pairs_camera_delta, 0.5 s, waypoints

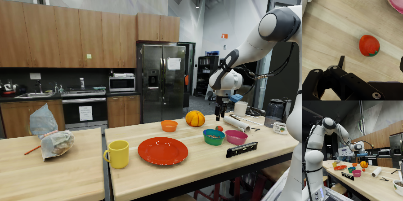R 464 126 1022, 0 97 24, -68 17 -71, 88. Camera 450, 0 -97 -24

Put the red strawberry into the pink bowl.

position x=+1 y=+63 z=+12 rotation rx=-0.3 ry=+0.0 rz=+0.0 grip=-22
